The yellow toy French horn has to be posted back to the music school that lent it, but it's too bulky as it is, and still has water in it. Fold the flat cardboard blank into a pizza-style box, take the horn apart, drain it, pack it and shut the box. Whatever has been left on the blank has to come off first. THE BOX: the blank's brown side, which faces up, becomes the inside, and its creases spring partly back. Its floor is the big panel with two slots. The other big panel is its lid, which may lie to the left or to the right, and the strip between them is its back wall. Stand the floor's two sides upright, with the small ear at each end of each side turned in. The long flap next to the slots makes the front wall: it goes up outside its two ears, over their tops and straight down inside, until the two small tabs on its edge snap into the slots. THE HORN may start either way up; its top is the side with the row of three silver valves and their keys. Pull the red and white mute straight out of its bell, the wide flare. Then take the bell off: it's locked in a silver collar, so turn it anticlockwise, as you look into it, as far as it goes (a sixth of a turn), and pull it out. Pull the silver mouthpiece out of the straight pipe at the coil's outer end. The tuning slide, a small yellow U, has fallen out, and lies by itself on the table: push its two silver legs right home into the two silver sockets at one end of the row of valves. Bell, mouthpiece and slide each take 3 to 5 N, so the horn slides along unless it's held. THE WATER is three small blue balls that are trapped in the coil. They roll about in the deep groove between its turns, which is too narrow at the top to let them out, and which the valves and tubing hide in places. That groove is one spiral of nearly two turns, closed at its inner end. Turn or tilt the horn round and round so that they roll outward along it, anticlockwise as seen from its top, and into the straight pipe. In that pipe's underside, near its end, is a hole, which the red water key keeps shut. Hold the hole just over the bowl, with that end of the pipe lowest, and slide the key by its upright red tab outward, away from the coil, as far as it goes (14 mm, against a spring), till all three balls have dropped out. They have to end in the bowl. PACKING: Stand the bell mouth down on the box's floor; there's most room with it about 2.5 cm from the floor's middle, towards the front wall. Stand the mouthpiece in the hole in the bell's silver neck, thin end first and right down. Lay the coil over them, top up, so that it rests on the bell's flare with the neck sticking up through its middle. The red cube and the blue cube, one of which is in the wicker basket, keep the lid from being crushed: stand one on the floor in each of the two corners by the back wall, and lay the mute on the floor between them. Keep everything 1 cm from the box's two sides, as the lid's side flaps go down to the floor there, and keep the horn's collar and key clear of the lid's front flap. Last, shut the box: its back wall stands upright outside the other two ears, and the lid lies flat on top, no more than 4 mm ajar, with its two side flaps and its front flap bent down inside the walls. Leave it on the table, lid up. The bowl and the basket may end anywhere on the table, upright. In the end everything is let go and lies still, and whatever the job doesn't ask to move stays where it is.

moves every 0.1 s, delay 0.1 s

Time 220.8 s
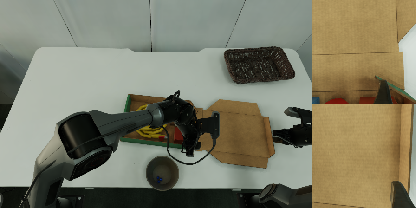C561 R614676304483596521597519487024 L538669301539592492484498401053

L533506488499498493500
L540507484499498492500
L531505488499498494500
L531505487499498494494
L534506487499498493494
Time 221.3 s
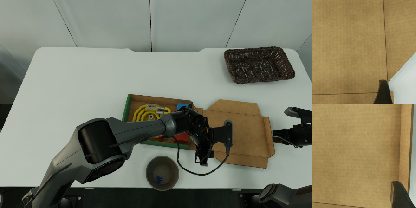C561 R614676304483596521597519487024 L550673294545589491484498401051

L538506485499498493500
L530504488499498494500
L526503490499498495500
L523502493499498495500
L522502494499498495500
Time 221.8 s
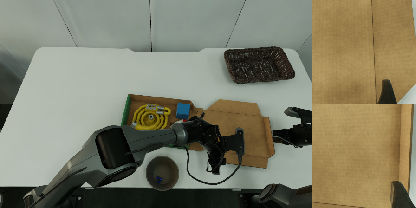C561 R614676304483596521597519487024 L560676289550586490484497401047

L520502494499498496500
L517501496499498496500
L515500497500498497500
L513499498500498497500
L513499498500498497500
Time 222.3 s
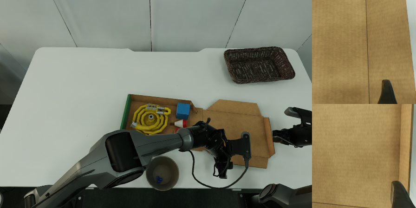C561 R614676304483596521597519487024 L566677286553584489485496401047

L512500499500499497500
L512500499500498497500
L509499500500498497500
L507498501
L506497502
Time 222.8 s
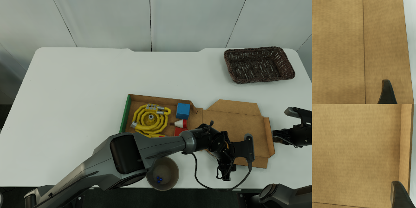C561 R614676304483596521597519487024 L569678284555583489485496401047

L505498502
L504498502
L504498502
L502498501
hold
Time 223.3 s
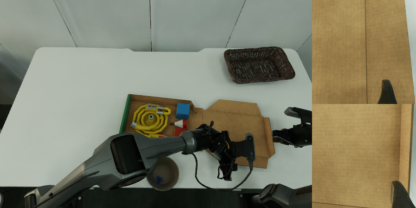C561 R614676304483596521597519487024 L570678285556582489486497401047

hold
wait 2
R497514502498500493500 L500509503504500500505
R495529503497500485500 L500517506508500500505
R496531503497501486500 L500522508510500500507
R500525502499501490500 L497526508511500501505
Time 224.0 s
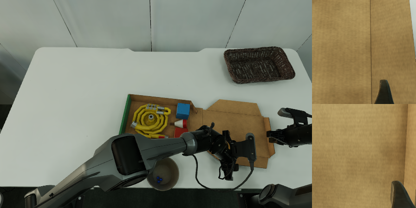C561 R612681305490598519598512488024 L571679286558581493487501401052

R503513501500501495500 L496523508510501502500
R502507500 L497519509509501501500
R501503499 L497512506506501501500
R500502498 L496508504503501501500
R500502498500501500476 L496506501
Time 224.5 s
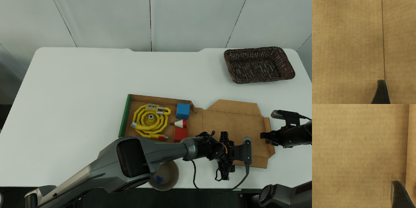C561 R613685306496598518599506487024 L572685289558581502487512401056

R500502498500501500476 L496506500
R499502498500500500489 L496506501
R497502497 L496506501
R497502497 L496505501
R497502497 L497503501
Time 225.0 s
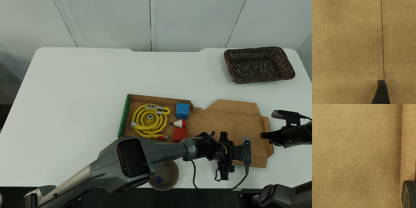C561 R614685306497598519599505487004 L571686289558582502487511401056

R497502497 L498502501
R497502497 L499501501
R497502497 L500500506502500500500
R497502497 L501499510504500500500
R497502497 L502498514505499499500
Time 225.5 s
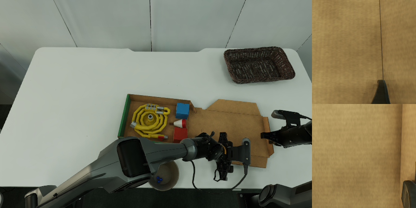C561 R614685306497598519599505487004 L570687289557582502486513402056

R497502497 L503496516505499499500
R497502497 L504494513503498498500
R497502497 L504494509
R497502497 L504491508497498499500
R497502497 L505487509493498499500
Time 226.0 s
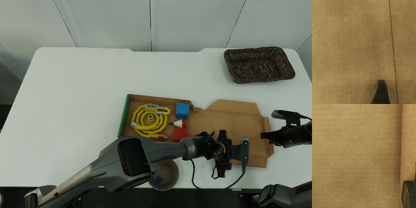C561 R614685306497598519599505487004 L570687292556583506484518403056

R497502497 L504485511491499500495
R497502497 L504482513490498499495
R497502497 L505482516489498499495
R497502497 L505482520489498499500
R497502497 L505485521489498499500
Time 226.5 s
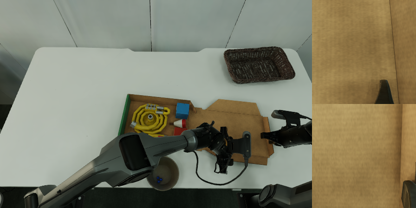C561 R614685306497598519599505487004 L571685293553584495483505402051

R497502497 L504487522489497499500
R497502497 L503491522489497499494
R497502497 L503494521489498500494
R497502497 L501496513492498500500
R497502497 L499497505495498500500
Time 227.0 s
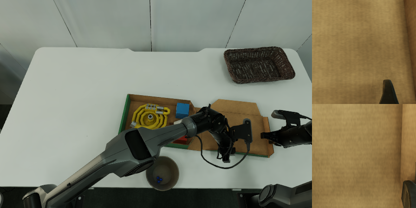C561 R614685306497598519599505487004 L572682299553583484484491402045

R497502497 L498497499497498499488
R497502497 L499496496498498499489
R497502497 L500494495499498498483
R497502497 L502489495500499497488
R497502497 L503486495500499497483
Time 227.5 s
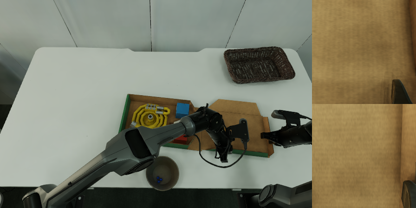C561 R614685306497598519599505487004 L570685298552584482486488402026

R497502497 L503486495500499497488
R497502497 L504487496500499497482
R497502497 L505487499500499497487
R497502497 L505487501500499497500
R497502497 L505487500
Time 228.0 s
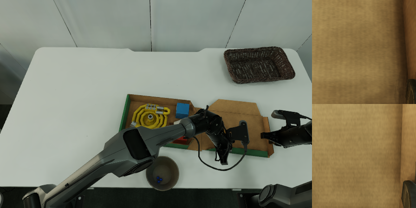C561 R614685306497598519599505487004 L570685296552584482487487402002

R497502497 L505487500
R497502497499500501527 L505487500
R497502497499500501527 L505488500
R498502498499500501519 L504489500
L504490500
L503492500
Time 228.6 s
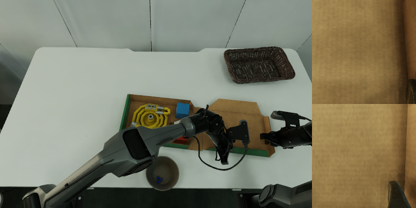C561 R613685305496598518599506487029 L570683297552583483487488402002

L502496499
L502498499
L501498499
hold
hold
hold
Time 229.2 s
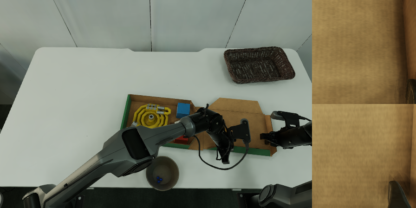C561 R613686305496598518599506487029 L571682297553583483487488402002

R500484502501499505500
R500469503502498509500
R500463503503498511500
R495472512503491508506
R491485521503484504506
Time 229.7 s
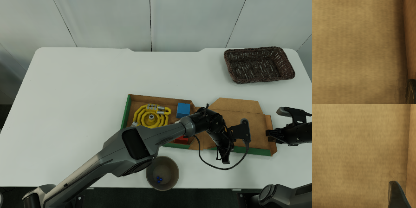C561 R613679306488597519598515490030 L571682297554583483487488402002

R488492528504478502509
R486497531504476502506
R485499531503475502508
R485499531503475502506
R485499531503475501508
